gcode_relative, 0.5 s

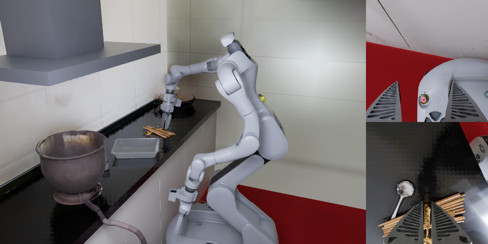R 436 -393 33, 13 12 -98, -69 73 0, 15. L 230 233 -285, 26 1 -97, 0 -100 -1, 119. Base. Camera -46 1648 832, 16 -93 -34, -98 -17 0

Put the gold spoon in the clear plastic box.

T1 G91 G1 X6.4 Y37.0 Z73.1 A0.4 B0.3 C0.1 S8.6
